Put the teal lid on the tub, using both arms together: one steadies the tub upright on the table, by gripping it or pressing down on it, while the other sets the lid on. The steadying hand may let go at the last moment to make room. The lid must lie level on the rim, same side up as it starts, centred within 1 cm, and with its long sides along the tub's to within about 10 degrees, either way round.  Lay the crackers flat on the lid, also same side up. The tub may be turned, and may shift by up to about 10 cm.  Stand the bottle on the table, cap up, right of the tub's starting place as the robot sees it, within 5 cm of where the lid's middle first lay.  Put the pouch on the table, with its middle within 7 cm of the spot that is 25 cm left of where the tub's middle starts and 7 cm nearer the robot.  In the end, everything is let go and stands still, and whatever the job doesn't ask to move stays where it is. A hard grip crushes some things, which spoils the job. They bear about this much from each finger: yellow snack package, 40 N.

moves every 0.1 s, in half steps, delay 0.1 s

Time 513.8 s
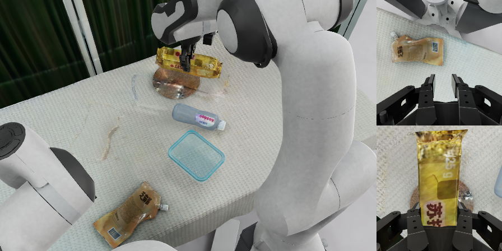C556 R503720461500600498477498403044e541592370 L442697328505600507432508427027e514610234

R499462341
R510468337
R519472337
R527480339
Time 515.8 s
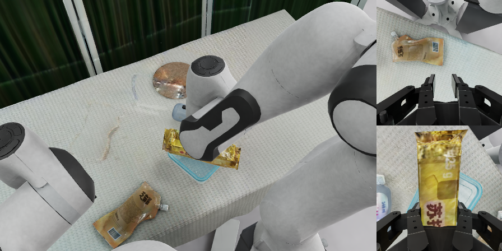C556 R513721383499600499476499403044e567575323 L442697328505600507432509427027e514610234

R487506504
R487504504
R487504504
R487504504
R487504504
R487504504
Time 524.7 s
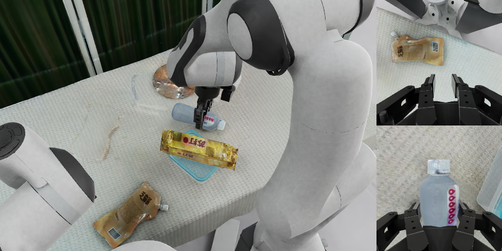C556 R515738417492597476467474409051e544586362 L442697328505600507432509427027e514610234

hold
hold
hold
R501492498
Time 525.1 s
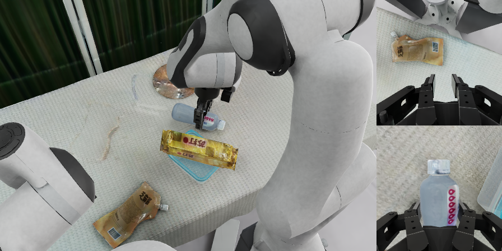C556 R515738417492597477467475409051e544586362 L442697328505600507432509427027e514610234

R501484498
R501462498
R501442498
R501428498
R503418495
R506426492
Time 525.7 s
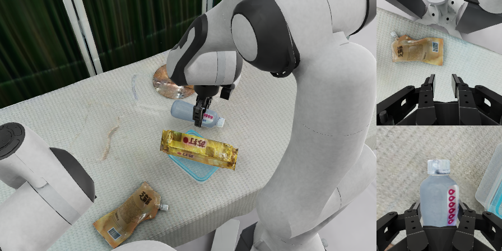C556 R514734418491597478466476409051e546585360 L442697328505600507432509427027e514610234

R509438491
R512456490
R512470490
R512478490
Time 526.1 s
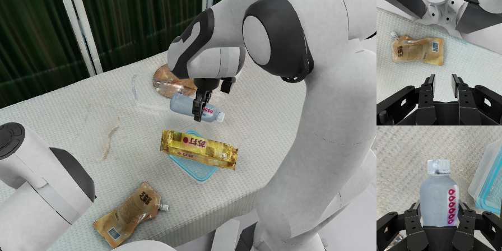C556 R514728418490597478466476409051e549582356 L442697328505600507432509427027e514610234

R511480492
R511480492
R510480494
R510480494
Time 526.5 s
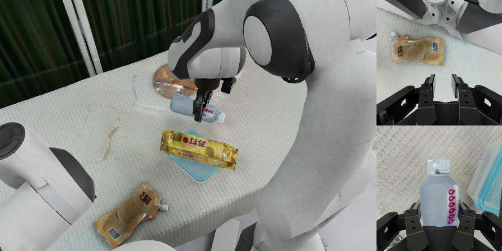C556 R514728418490597478466476409051e549582355 L442697328505600507432509427027e514610234

R509480496
R509478496
R509478496
R509478496
R507478495
R507478495
R506480496
R504484497
R504486497
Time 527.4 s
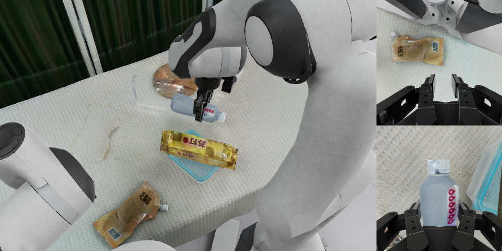C556 R514727418491597478466476409051e549581355 L442697328505600507432509427027e514610234

R504486496
R504486496
R504486496
R504486497
R504486497
R503488499
R503490499
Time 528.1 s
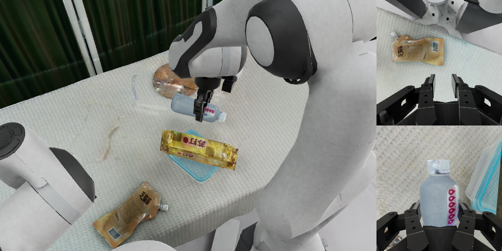C556 R515726417491597477466476409051e550581354 L442697328505600507432509427027e514610234

R503490499
R503492499
R503492499
R503492499
R503492499
R503492499
R500492500
R500492500
R499496502
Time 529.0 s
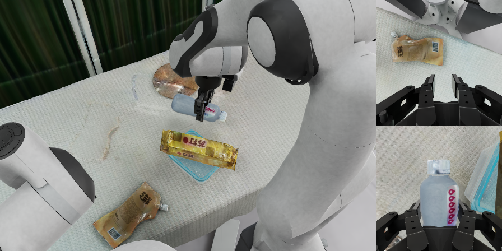C556 R515725417492597477466475409051e550581354 L442697328505600507432509427027e514610234

hold
hold
hold
R508496502499500497490
R515492501496500496490
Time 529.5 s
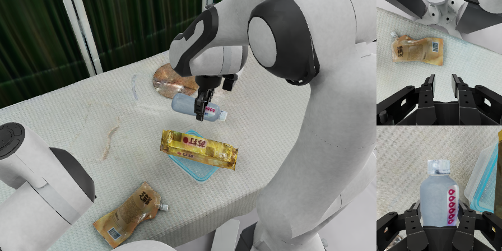C556 R515725417492597477466475409051e550581353 L442697328505600507432509427027e514610234

R538480504493504487490
R557468506489506481490
R588454508483508471490
R607442509480510463490
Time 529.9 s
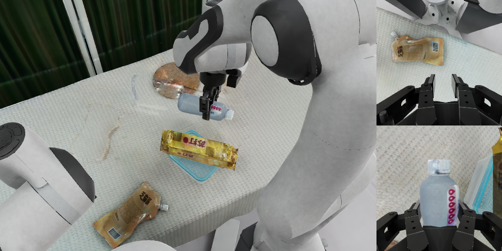C556 R522723417499596472463474411051e552580353 L442697328505600507432509427027e514610234

R631438503473512446490
R647438497467512432490
R643450486461508416490
R634466482457504407490
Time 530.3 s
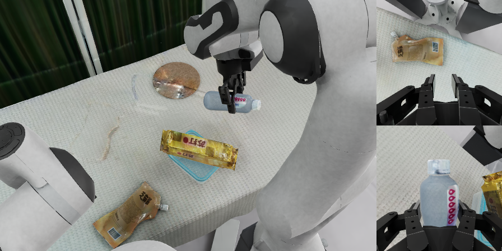C556 R542712415524588458451474417051e553580353 L442697328505600507432509427027e514610234

R613490476454498399490
R597510472453494394490
R579524472455488397490
R569528474457486403490
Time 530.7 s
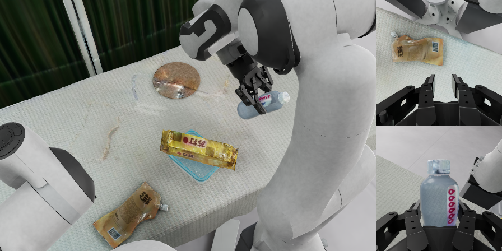C556 R562705408560556443440484422051e546586362 L442697328505600507432509427027e514610234

R557528479462486414490
R551522483466486425490
R536524491474490445490
R525526495480494459490
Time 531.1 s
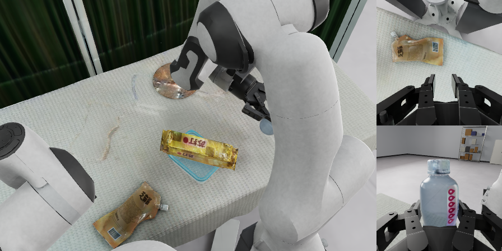C556 R571707404580517442442497419051e533599374 L442697328505600507432509427027e514610234

R513532500486496475490
R506532501488498483490
R502534501491500491490
R500536500492500494490
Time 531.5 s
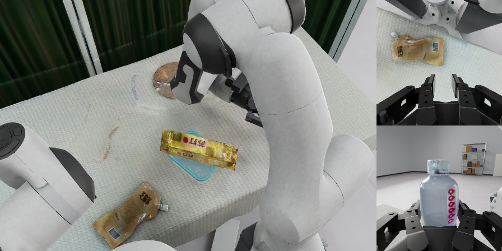C556 R573710403582504443443501418051e527607379 L442697328505600507432509427027e514610234

R498536499491500496490
R499536497492502498490
R498532495492502498490
R498528495492502498490
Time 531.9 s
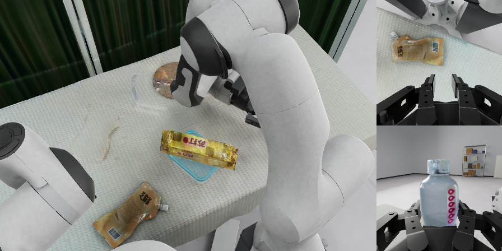C556 R573713404583502444444502417051e526610381 L442697328505600507432509427027e514610234

R499524493494502499490
R497522492493502501490
R497520492493502501490
R497520492493502501490
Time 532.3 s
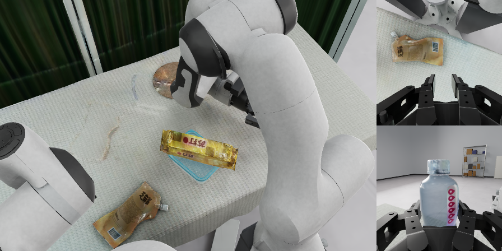C556 R574713404583501444444502417051e525611382 L442697328505600507432509427027e514610234

R497520492493502501490
R497520492493502501490
R498520490493502501490
R497520492493502501490
R496516494495502502490
R494514495495502502490
R494510495496502503490
